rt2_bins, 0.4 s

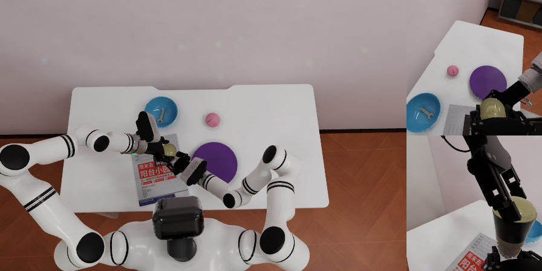R 323 64 178, 54 68 -49, 78 -63 -1, 35. L 326 69 283, 13 -51 -85, -95 -31 4, 56. Camera 10 -42 1392, 32 -1 -95, -2 -100 1

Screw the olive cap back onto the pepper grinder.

0 128 128 128 130 129 129 255 129 127 129 128 128 123 194
